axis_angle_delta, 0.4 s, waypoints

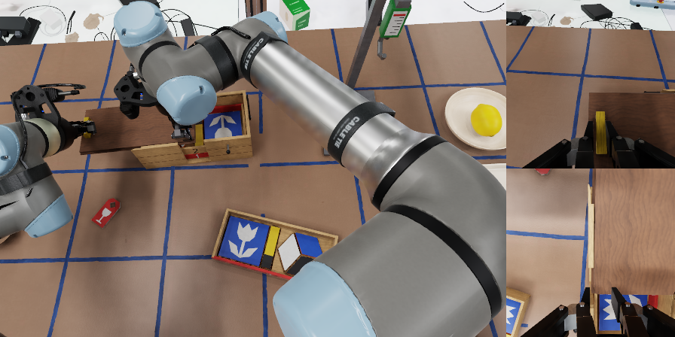R 581 169 142, -1 1 -100, 100 8 0, 29. L 613 430 132, 64 5 -77, 8 -100 0, 17. Camera 177 -12 798, 42 4 -91, -2 -100 -5

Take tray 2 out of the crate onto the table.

right position: -0.1 0.0 -0.1; rotation: -0.55 0.79 0.26 0.1; gripper: 2.8
left position: -0.2 1.6 0.2; rotation: 0.15 0.17 0.97 0.1; gripper: 1.7
